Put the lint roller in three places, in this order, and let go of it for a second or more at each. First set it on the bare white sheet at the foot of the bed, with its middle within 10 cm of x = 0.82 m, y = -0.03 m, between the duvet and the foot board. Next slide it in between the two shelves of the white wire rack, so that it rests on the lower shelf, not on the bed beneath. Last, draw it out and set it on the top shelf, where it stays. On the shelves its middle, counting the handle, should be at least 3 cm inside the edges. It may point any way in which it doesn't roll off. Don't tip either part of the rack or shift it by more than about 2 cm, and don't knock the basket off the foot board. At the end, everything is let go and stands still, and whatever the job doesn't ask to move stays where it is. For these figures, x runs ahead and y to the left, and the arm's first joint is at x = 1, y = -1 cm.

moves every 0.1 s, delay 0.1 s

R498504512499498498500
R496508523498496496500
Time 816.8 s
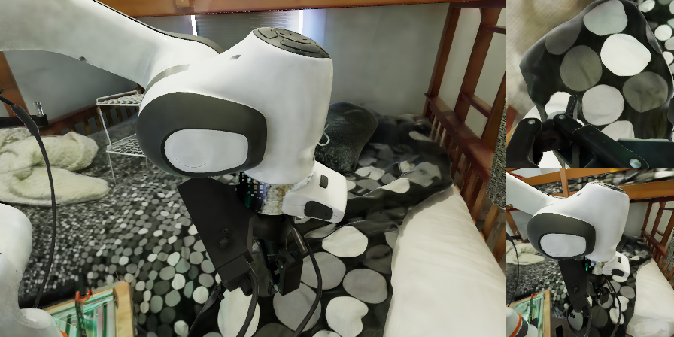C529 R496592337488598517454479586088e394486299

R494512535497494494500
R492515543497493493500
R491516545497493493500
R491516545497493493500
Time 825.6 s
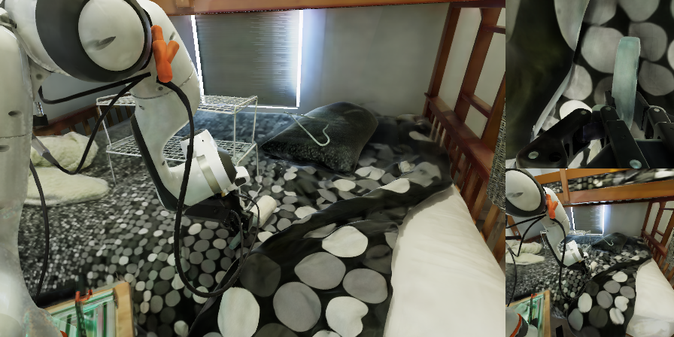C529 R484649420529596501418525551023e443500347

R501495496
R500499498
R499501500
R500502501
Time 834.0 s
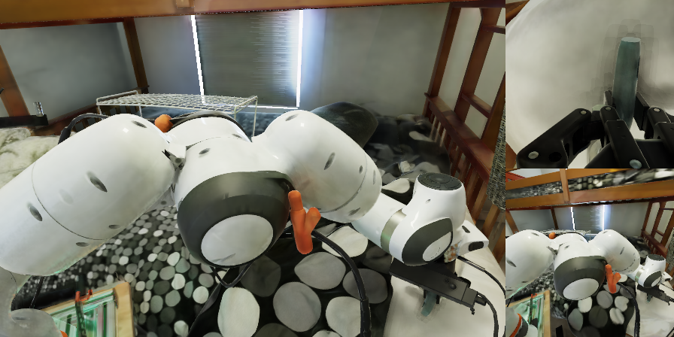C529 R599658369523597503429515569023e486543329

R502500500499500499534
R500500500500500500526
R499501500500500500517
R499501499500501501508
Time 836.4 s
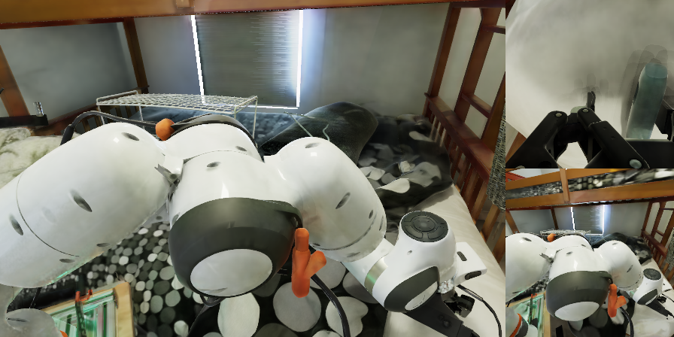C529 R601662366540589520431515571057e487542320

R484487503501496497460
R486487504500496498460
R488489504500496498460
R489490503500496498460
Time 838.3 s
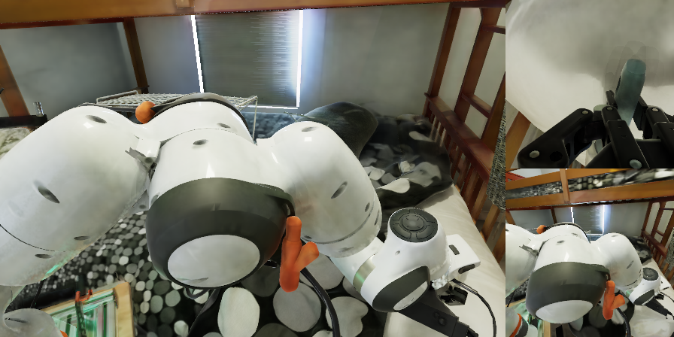C529 R598654367544587524429517568021e485534317

R495486497500501503490
R494493497500501503490
R495497497500501503490
R496499498500501503490
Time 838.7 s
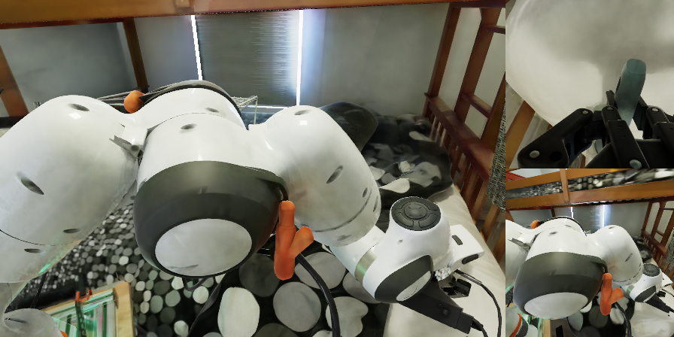C529 R598649367544587524429517568021e484531317

R497498498
R497498499
R498497499
R499497499
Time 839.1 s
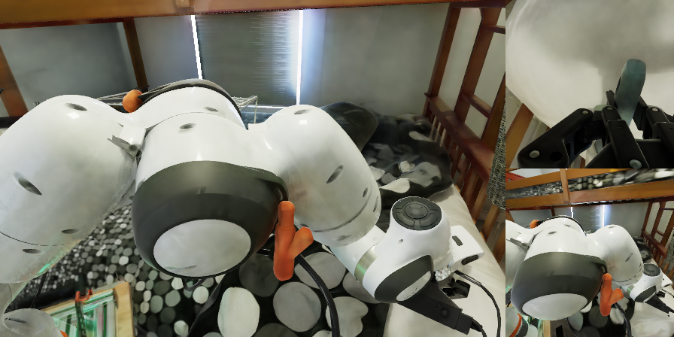C529 R597649367543587524429516568021e483531317

hold
hold
hold
hold
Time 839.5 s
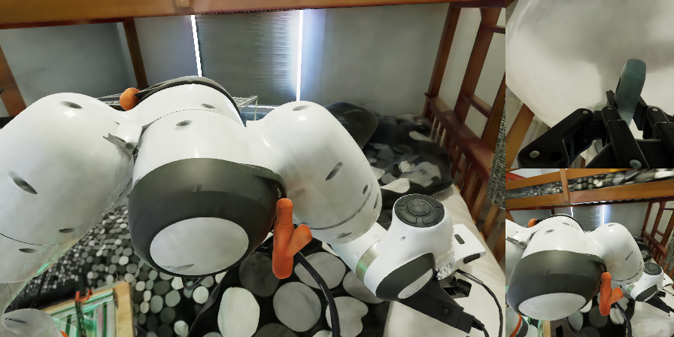C529 R597649367542588523429516568021e483530316

hold
hold
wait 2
R501486500
R501471500
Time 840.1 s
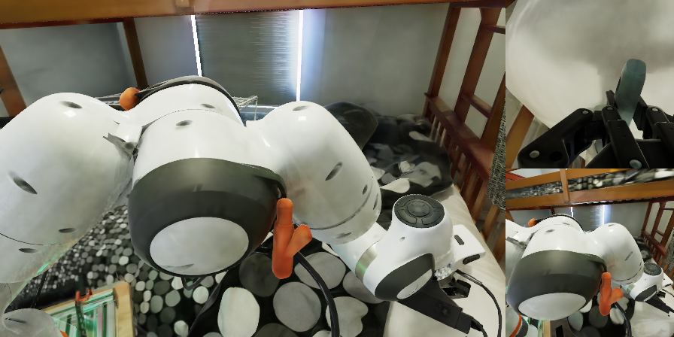C529 R597649367542588523429515569021e483529316

R497453501
R492439501
R479443504498499500490
R468452506497498500490
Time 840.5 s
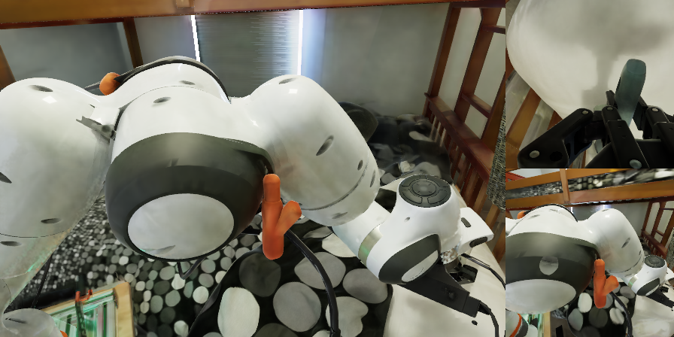C529 R598637368543587524429516569021e479523316

R457468509496498500490
R451479511495498501490
R449487513495498500490
R450489513495498499490
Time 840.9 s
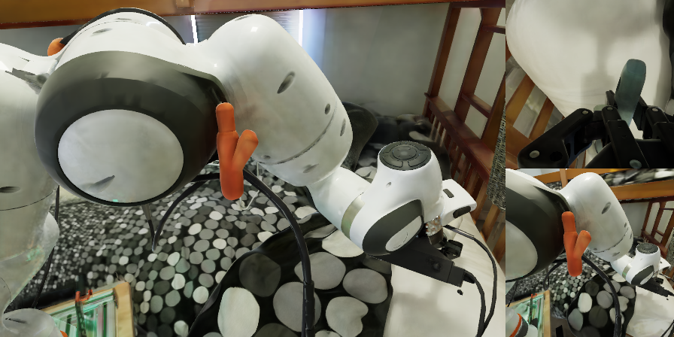C529 R587626372541588523427517566021e471512317

R452489511495499497490
R454488511495499496490
R456488511495499495490
R456487512495498495490
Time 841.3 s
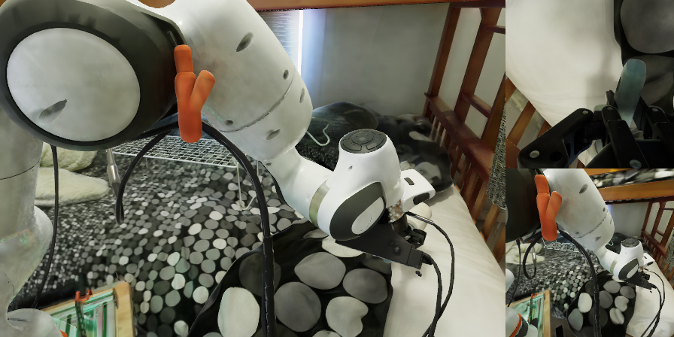C529 R572625377540589520425519564021e463504322

R456486513496498495490
R456486513496498496490
R457485514496498496490
R457485515497497496490
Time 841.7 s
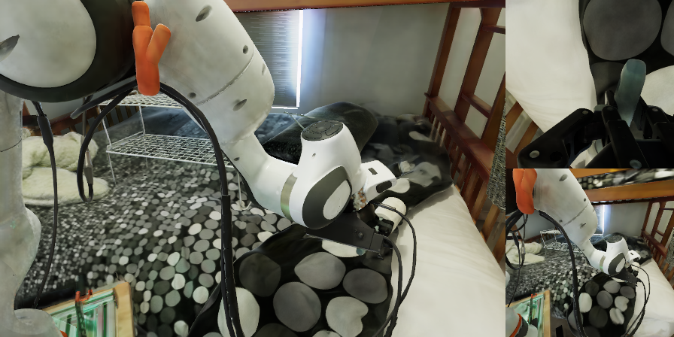C529 R559623382541590516424523561021e454498327

R457485515497497496490
R457486516497497496490
R457486516497497496490
R457486516497497496490
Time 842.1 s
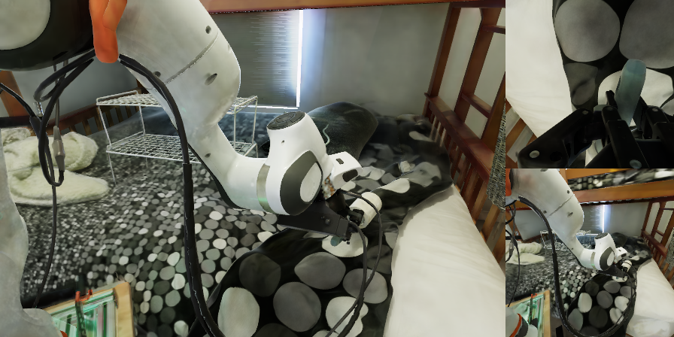C529 R545621387542590514423527558021e445494329

R457486516496497496490
R458486515496498497490
R458486515496498497490
R459485515496498497490
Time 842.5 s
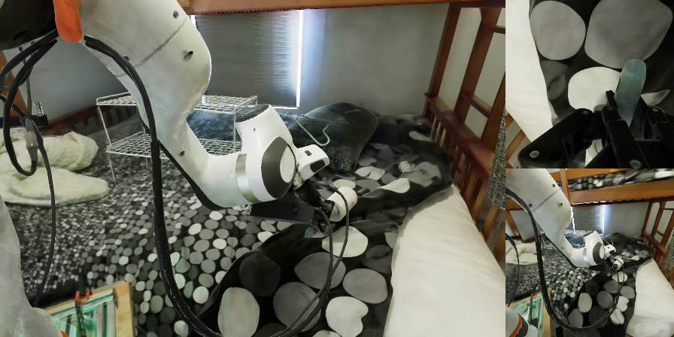C529 R531619392543590512422530555021e437490329

R459485514496497496490
R459485515496497496490
R459485515496497496490
R458485517496497496490
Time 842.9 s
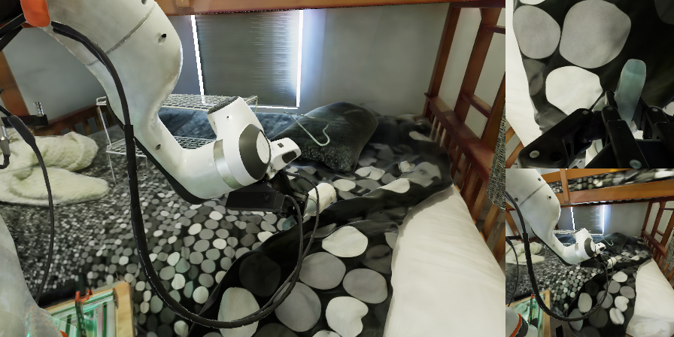C529 R518617397543590509421533552021e430488327

R458485517496497496490
R458484518496497496490
R458484517496497496490
R459484518497496496490
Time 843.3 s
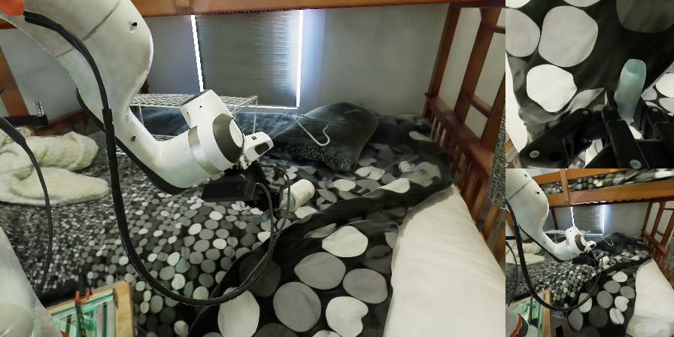C529 R504615401544590506420536548021e424486324

R458484518497497496490
R458484518497497496490
R457484518500497498490
R456484519502497500490
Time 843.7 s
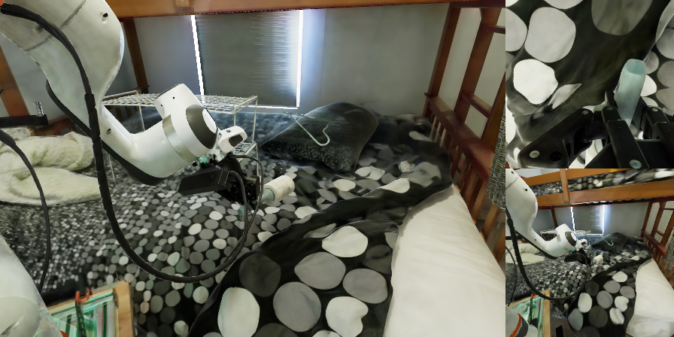C529 R491612406546589504419539544021e418485321

R456484518504497502490
R456484517505497502490
R456484517505496502490
R455483517505496502490
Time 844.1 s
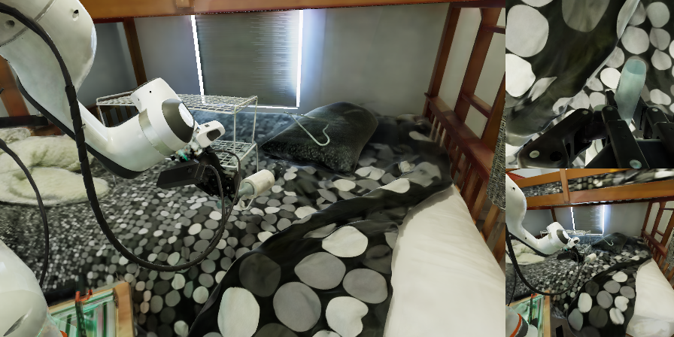C529 R478610410543590508417536543021e413484318

R455483518505495503490
R455483518505495503490
R455482517505495503490
R455482517505494503490
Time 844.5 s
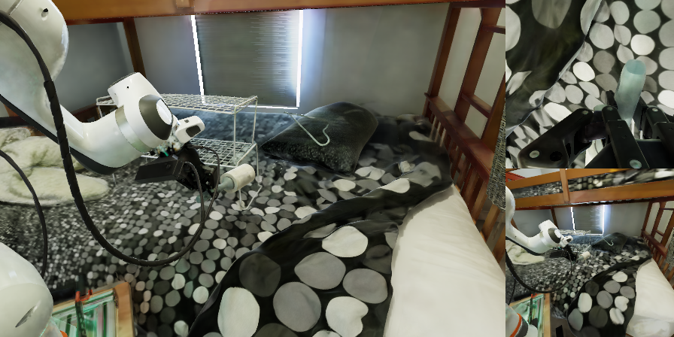C529 R464607414539591513414531542021e409483313

R454482517505494502490
R454482517505494502490
R454482518505494503490
R455482520505495503490
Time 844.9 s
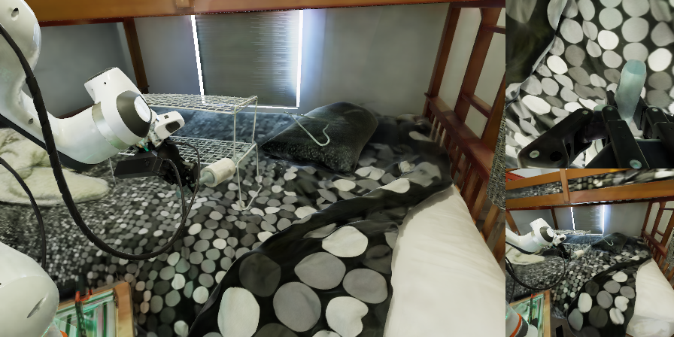C529 R450605418535592519412526539021e406484309

R457482524506494503490
R458483528506494504490
R462484536506494504490
R466485544507494505490
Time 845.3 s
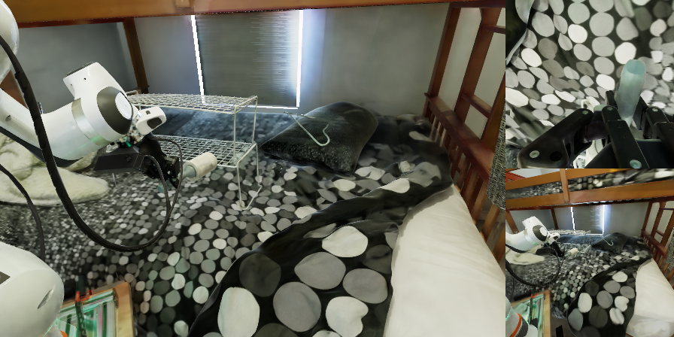C529 R437602422530592523409521536021e405484307

R474487554507495505490
R480491561506495506490
R488496566504496506490
R494500570503496506490
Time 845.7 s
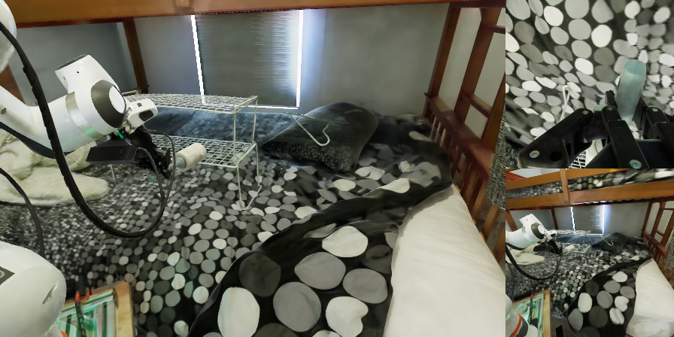C529 R430599431526592529407515534021e406484310

R500503572503496506490
R505504573503496506490
R510505572503496505490
R515505572504496505490
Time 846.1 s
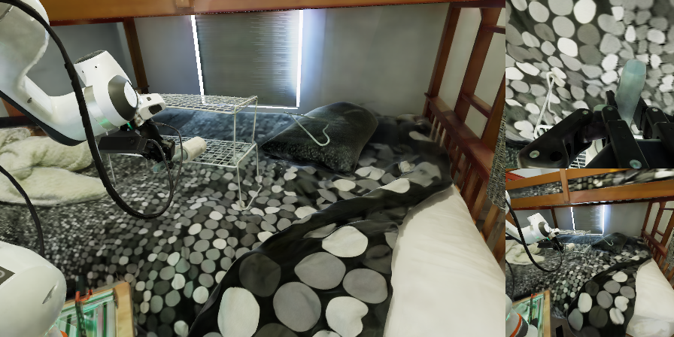C529 R429599445521593530406510533021e410484322

R517505572504496505490
R518506571504496504490
R518506571504496504490
R517506569504496504490
